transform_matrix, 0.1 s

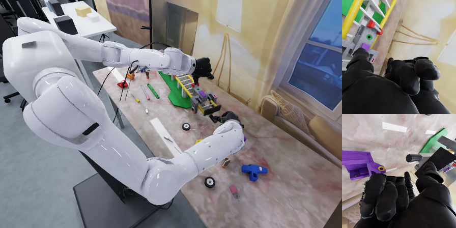R 557 -265 134, 0 90 -43, -91 18 38, 41, tips -23 -126 181, -19 -179 186, -18 -134 104, -4 -136 98, 14 -135 95. L 585 -75 264, 20 8 -98, 95 -24 18, 54, tips -7 119 200, -1 187 189, 1 131 108, 14 131 99, 30 132 94. Camera 39 -550 773, 39 54 -75, 81 -59 0
right matrix: -0.422 -0.907 0.004 0.557 -0.388 0.184 0.903 -0.265 -0.819 0.380 -0.430 0.134; gripper: 0.041; thumb: -0.023 -0.126 0.181; index: -0.019 -0.179 0.186; middle: -0.018 -0.134 0.104; ring: -0.004 -0.136 0.098; little: 0.014 -0.135 0.095
left matrix: 0.220 0.954 0.204 0.585 0.967 -0.241 0.084 -0.075 0.129 0.179 -0.975 0.264; gripper: 0.054; thumb: -0.007 0.119 0.200; index: -0.001 0.187 0.189; middle: 0.001 0.131 0.108; ring: 0.014 0.131 0.099; little: 0.030 0.132 0.094

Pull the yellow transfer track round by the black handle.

right matrix: -0.420 -0.908 -0.006 0.552 -0.417 0.187 0.889 -0.260 -0.806 0.376 -0.457 0.115
left matrix: 0.220 0.954 0.204 0.585 0.967 -0.241 0.084 -0.075 0.130 0.179 -0.975 0.264; gripper: 0.056; index: -0.001 0.187 0.188
